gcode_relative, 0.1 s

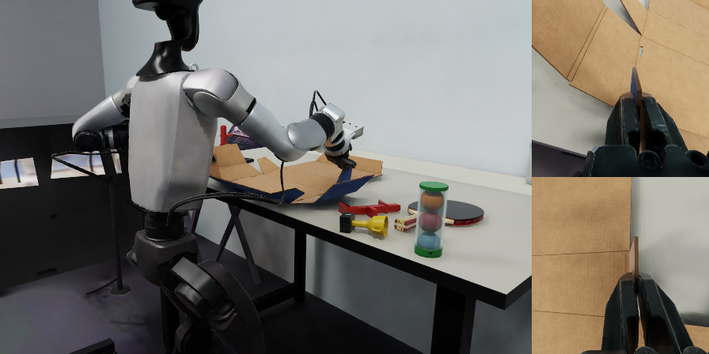R 417 -129 65, 67 24 -70, 9 -97 -24, 3. L 196 175 68, 87 3 -49, 22 -92 33, 2. Camera -491 -902 317, 62 75 -23, 77 -64 0

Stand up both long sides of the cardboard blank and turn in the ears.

T1 G91 G1 X-3.4 Y1.0 Z2.5 A-1.0 B-3.1 C-0.3 S0.0
T2 G91 G1 X0.0 Y0.0 Z0.0 A0.0 B0.0 C-0.2 S0.0
